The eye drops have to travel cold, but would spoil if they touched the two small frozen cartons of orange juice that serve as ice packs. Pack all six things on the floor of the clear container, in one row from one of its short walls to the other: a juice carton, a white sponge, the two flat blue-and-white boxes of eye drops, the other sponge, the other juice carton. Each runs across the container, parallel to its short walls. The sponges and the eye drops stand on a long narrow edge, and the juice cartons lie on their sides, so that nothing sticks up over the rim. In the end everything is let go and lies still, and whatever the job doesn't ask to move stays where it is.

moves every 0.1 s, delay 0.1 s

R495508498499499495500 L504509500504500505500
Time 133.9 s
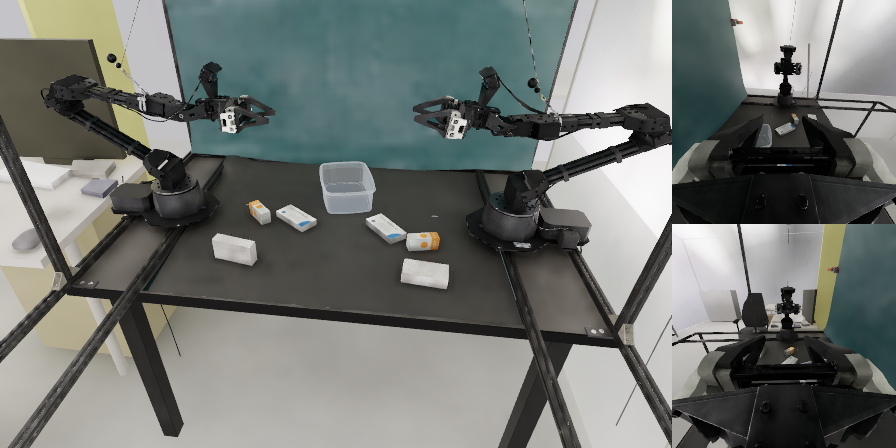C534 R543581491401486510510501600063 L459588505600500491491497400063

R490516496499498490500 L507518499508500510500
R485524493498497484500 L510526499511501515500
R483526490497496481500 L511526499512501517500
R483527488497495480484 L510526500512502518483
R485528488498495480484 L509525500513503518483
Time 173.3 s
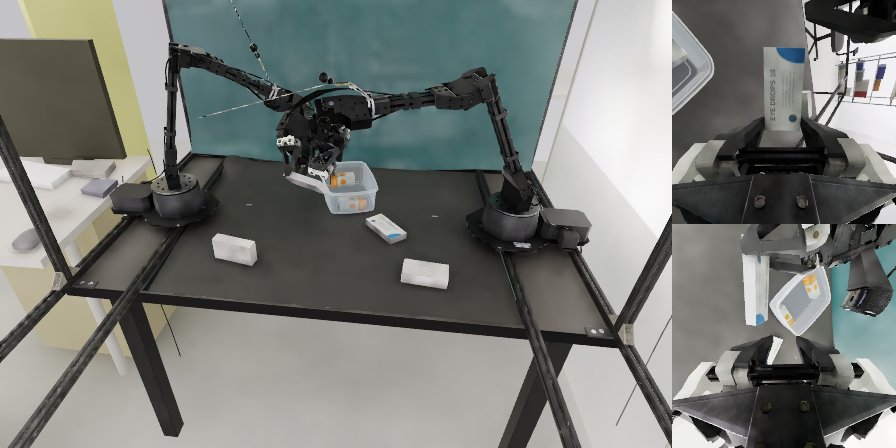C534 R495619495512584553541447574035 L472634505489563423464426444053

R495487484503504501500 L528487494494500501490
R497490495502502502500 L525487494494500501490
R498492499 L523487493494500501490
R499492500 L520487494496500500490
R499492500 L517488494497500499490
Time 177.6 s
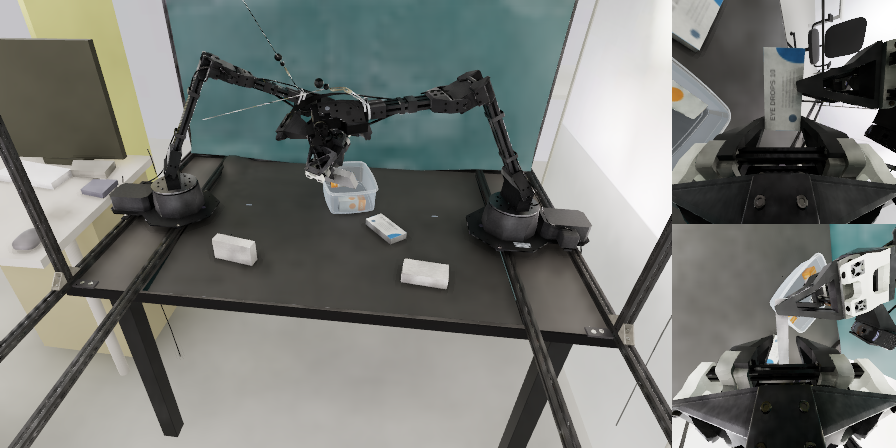C534 R497623497514584552546448572035 L488628502488551415469417454053

R500505500500500498465
R500504501500500499465
R500502500500500499479
R500500500500500499487
R500501501500500499487
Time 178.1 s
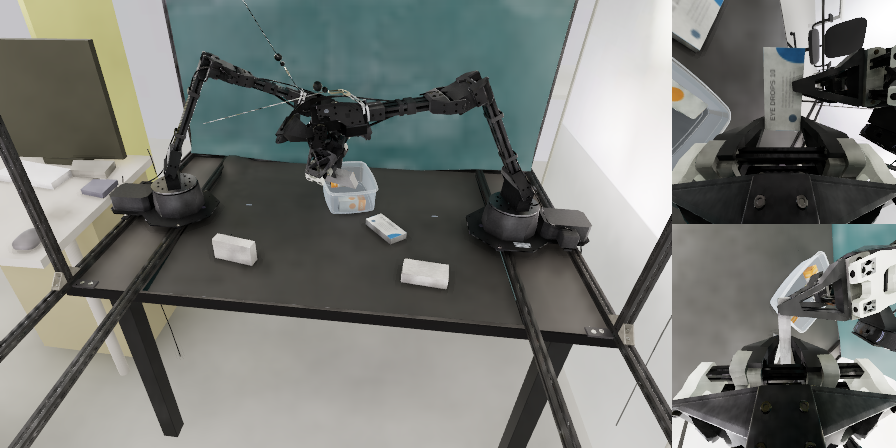C534 R497624497515584552545447572014 L488628502488552415470417454053

R500501501500500500487
L499500500500500501514
L499499500500500501511
L500500500500500500509
hold
hold
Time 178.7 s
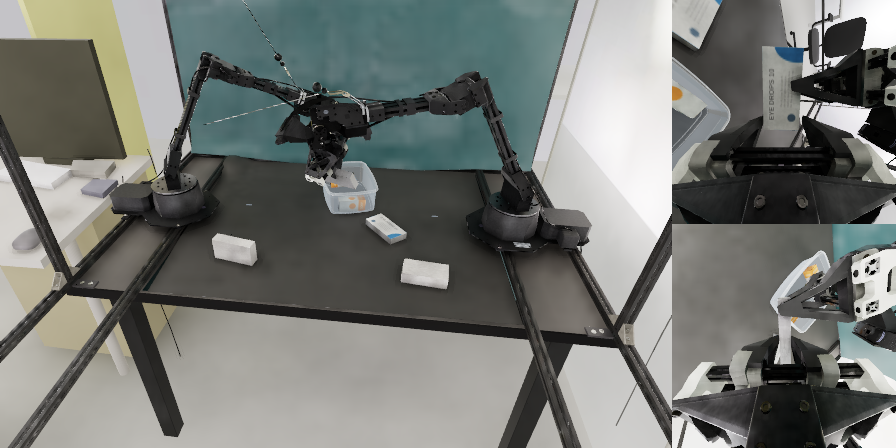C534 R497625497515584552545447572014 L488628502488551415470416454062

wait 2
L497494510501499499500
L493488520501499498500
L484485529502499499500
L476486534503499499500
L478490527
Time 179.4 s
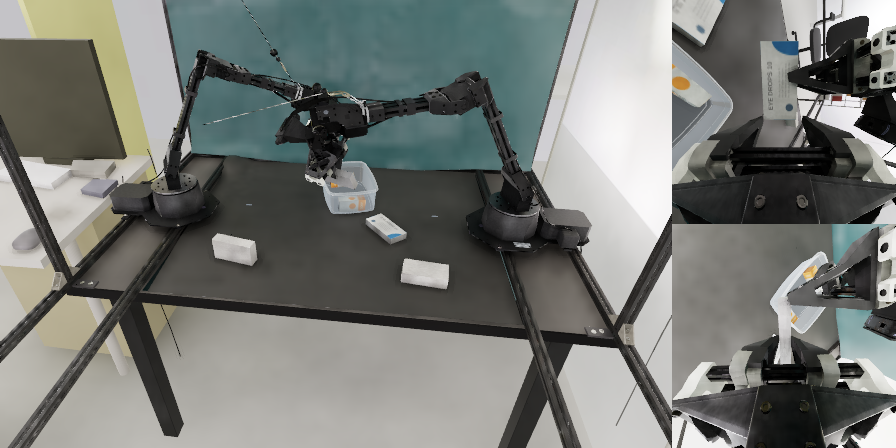C534 R497625497515584553545447572014 L485625508489553416469418452063

R506499504499498501490 L472496515507501498500
R511499508497496502490 L464500507512503496500
R509495509497496503490 L467501503511503496500
R514494513495493505490 L465503501513502495500
R520495517493490506490 L461505498514502495500
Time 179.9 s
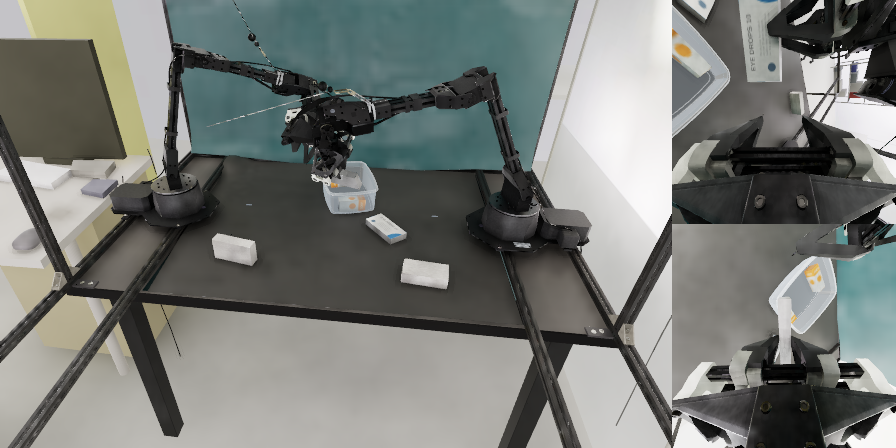C534 R500626500513585550542449575014 L473621513491565424462428443063

R517495515494491506490 L467505498513501496500
R520496519493490506490 L469506497514501496500
R524499522491486505490 L469507495517502495500
R517498516493491504490 L478507495512502497500
R514498519492491504490 L482507495513502497500
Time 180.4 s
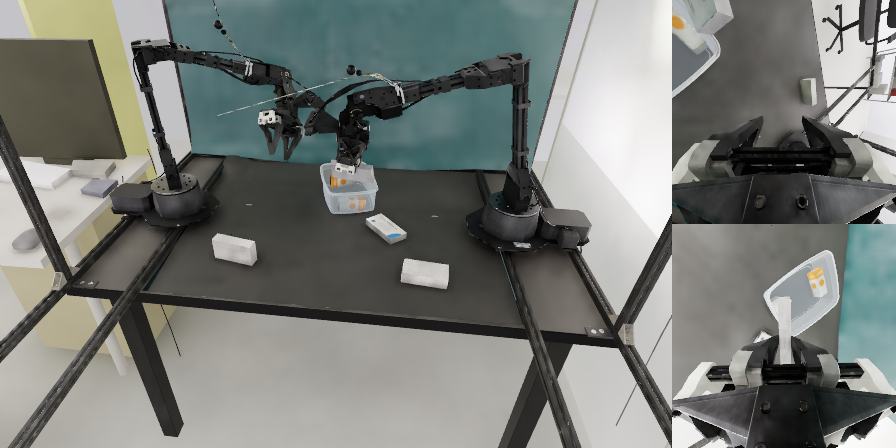C534 R511625510498591540531462587014 L459620511498582443452449428063

R513500521490487504490 L482509496516501496500
R509500529488485505490 L484508494519501494500
R506500535488486505490 L487508493520501494500
R498500536487487504490 L491509494520501495500
R491500536487486504490 L494509495521500495500
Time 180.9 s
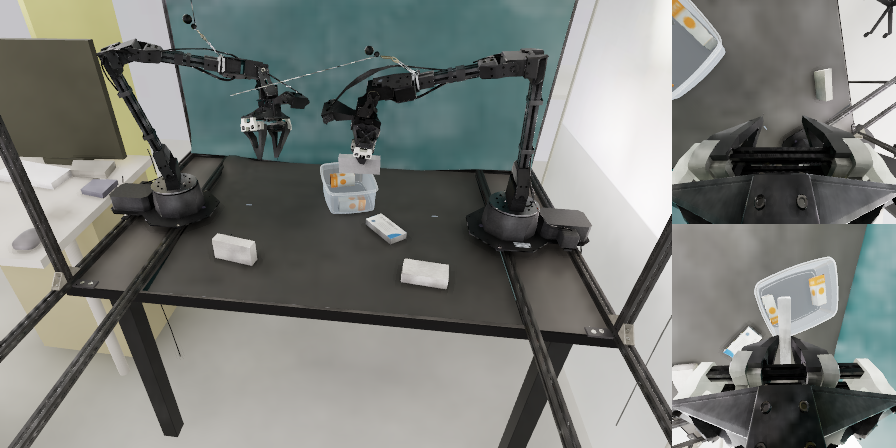C534 R515626522488597523509478597014 L453620508508594467447476419063

R489499523491492503490 L498509499514500497500
R485502522492493502490 L500509499513500498500
R482503521492490502490 L501510501513499498500
R482503523491490502490 L501510498513500498500
R488502517494496501490 L502509500509500500500
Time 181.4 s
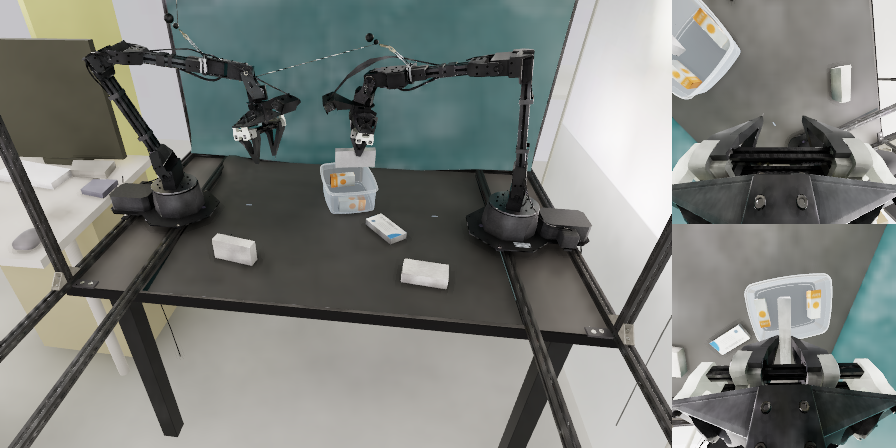C534 R512626532484598509494490599014 L452620506515598485446496416063

R489505512495497501490 L502509503505499501500
R488507508496496501490 L501510504502499502500
R489509509496496501490 L500510504501499503500
R491508509496497501490 L500510503501498503500
R491506508497497501490 L500510503501498503500
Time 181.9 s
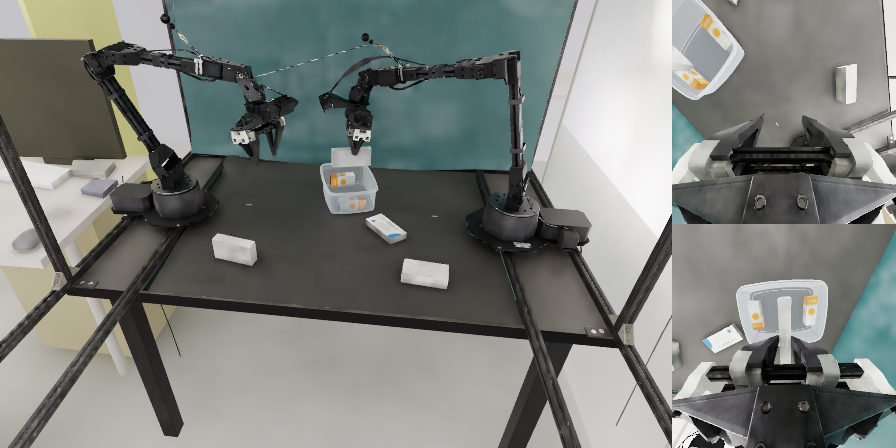C534 R510628538484599502489496599014 L453620505517598490445501416063

R491505506497497501490 L501508503501499503500
R491505505497498501490 L501505502
R491505505498498501490 L500503501
R492505505498498502490
R493503503
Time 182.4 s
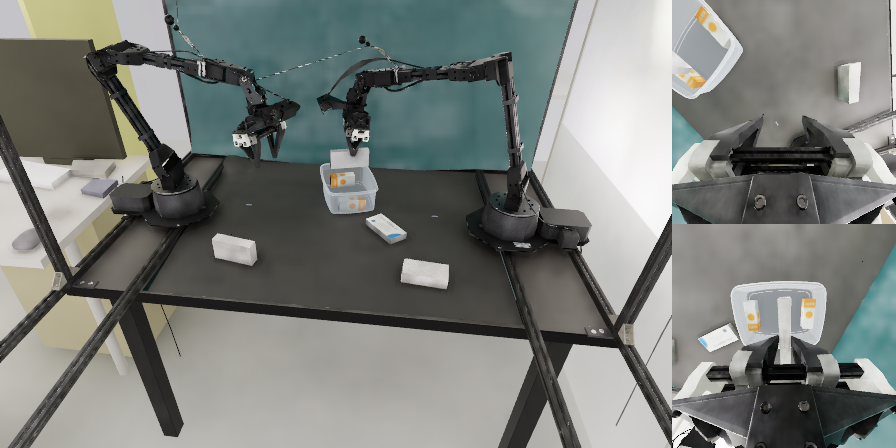C534 R508631541485599498485499599014 L453622506515599491446500416063

R494501501
R493500500
R493499500
R493500500
R493500500
R495500500
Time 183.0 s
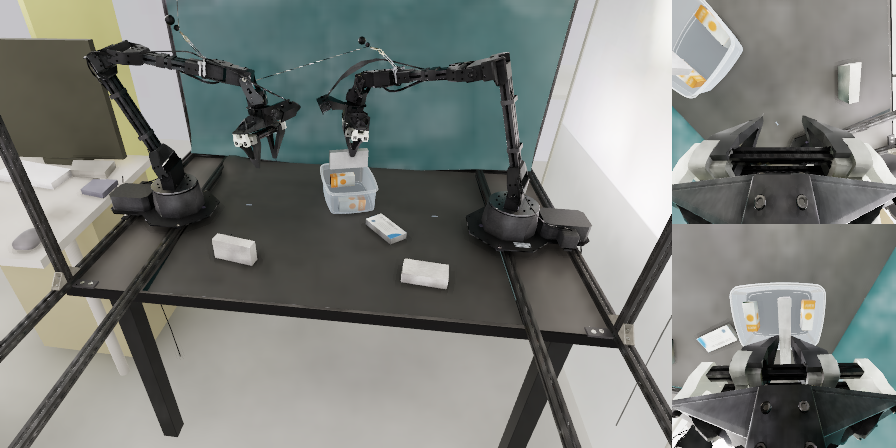C534 R508631541484599497484500599014 L453622506514599491446500416063

R497500499
R498499499
hold
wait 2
R501514496499500498490
R502528493499499496490
